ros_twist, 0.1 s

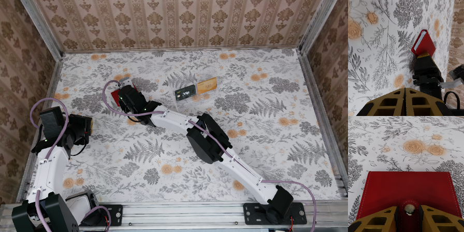R 472 224 31, 74 43 -51, 50 -87 0, 22. L 296 329 122, 71 -19 -67, 65 -16 74, 0. Camera -162 -1 947, 50 3 -86, 0 -100 -3

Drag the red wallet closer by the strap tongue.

right_twist: {linear: {x: 0.000, y: 0.000, z: 0.000}, angular: {x: 0.00, y: 0.00, z: 0.00}}
right_gripper: {position: 0.010}
left_twist: {linear: {x: 0.000, y: 0.000, z: 0.000}, angular: {x: 0.00, y: 0.00, z: 0.00}}
left_gripper: {position: 0.000}
